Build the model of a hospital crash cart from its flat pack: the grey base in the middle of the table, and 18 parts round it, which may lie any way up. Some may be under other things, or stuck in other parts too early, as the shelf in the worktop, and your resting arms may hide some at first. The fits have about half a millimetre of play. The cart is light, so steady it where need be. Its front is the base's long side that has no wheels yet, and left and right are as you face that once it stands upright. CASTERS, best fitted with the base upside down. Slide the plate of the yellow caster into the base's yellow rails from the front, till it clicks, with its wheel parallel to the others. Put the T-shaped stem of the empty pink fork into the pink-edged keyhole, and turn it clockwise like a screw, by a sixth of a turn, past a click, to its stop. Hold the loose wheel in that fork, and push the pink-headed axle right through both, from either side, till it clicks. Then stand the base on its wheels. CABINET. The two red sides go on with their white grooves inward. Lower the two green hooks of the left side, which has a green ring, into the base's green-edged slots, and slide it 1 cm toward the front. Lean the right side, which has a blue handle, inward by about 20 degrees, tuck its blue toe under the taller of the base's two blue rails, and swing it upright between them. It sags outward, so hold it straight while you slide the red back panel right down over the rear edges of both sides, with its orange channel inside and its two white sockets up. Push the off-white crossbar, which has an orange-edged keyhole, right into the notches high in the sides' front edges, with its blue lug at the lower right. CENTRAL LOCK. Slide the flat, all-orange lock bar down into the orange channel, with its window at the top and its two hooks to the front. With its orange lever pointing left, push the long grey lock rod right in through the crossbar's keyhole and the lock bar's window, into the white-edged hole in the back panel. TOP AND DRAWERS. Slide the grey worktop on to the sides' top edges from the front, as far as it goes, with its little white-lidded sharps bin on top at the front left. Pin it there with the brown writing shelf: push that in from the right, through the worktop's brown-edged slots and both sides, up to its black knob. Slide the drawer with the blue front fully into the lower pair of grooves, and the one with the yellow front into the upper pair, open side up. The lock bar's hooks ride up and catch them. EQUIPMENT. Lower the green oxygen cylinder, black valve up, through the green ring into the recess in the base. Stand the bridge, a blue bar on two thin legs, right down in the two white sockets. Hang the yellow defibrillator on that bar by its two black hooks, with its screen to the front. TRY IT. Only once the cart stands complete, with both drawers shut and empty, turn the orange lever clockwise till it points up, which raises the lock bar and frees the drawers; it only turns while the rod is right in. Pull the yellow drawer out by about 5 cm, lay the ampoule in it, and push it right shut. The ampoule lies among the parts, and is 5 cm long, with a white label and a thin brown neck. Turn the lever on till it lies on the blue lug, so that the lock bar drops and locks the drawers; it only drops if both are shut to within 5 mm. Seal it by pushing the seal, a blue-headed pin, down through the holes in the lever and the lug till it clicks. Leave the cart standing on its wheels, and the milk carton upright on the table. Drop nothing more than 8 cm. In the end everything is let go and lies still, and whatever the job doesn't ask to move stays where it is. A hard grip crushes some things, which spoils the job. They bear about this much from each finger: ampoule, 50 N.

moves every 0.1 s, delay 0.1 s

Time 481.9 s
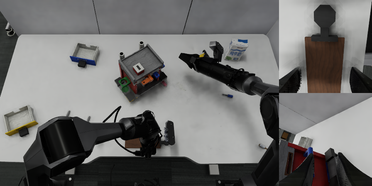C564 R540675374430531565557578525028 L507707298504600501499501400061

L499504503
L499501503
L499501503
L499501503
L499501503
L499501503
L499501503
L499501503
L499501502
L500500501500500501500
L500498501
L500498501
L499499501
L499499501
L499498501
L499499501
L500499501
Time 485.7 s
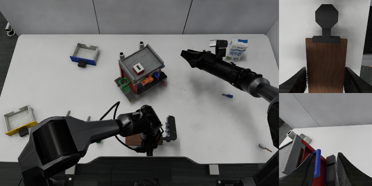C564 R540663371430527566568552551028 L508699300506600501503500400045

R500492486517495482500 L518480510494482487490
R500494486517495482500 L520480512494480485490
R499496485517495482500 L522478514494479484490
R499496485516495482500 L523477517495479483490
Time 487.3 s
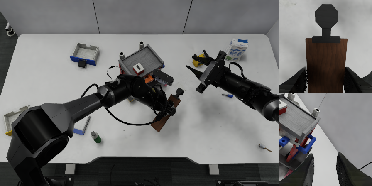C564 R541653353433529568549448570028 L525678322556583503561460432045

R500508482514494481500 L503490503501498497490
R500509482514493481500 L503490503501498497490
R501510482514493481500 L502492503501498497490
R501510482514493481500 L502494503
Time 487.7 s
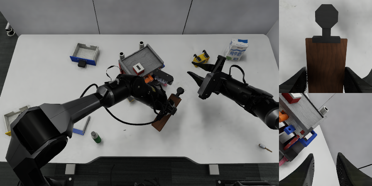C564 R541654348434531568530428562028 L525677323558582504562460432045

R501510482513493481500 L501497502
R501510482513493481500
R501511483512494481500
R501511483512494482500
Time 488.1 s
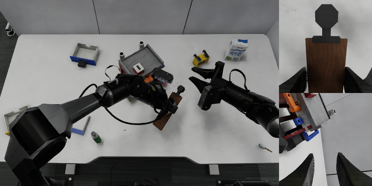C564 R542654343435533568509414550028 L526675323559581505562459433045

R502511484512494483500
R502511484511494483500
R502512484512493483500
R502512483512493482500
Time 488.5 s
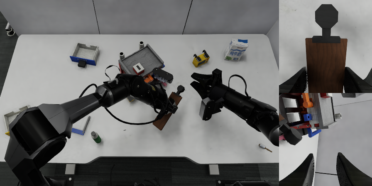C564 R542655338436535568489407536028 L525675323559581505562459433045

R502512482513492481500
R501512482513492481500
R502513482512492481500
R502514483512492481500
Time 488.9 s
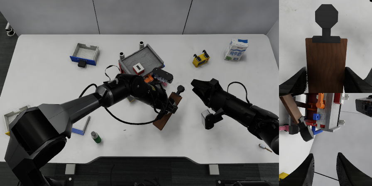C564 R543657333437536568467407519028 L525675323559581505562459433045

R502514483512492481500
R501515484513492481500
R497515491509494486500
R495514498505497491500
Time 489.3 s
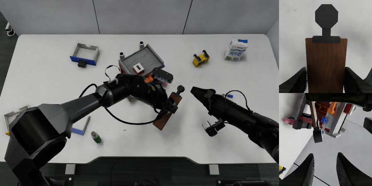C564 R543659329437538568450414502028 L525675323559581505562459433045

R494512504501500496500
R495514505499501498500
R495515505498501498500
R495514505
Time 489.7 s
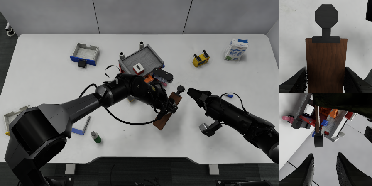C564 R540660329438538568443418493028 L525675323559581505562459433045

R495514504498501498500
R497512504
R499510503
R500509501497501499500
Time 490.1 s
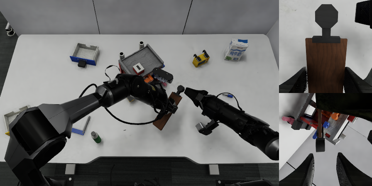C564 R539662330438538568441419492028 L525675323559581505562459433045

R500508500497501499500
R500507500497501500500
R500506500
R500504500
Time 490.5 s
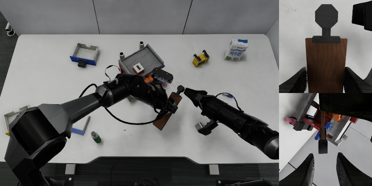C564 R539664330439540568441420494028 L525675323559581505562459433045

R500502500
hold
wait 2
R495504505
R491507509
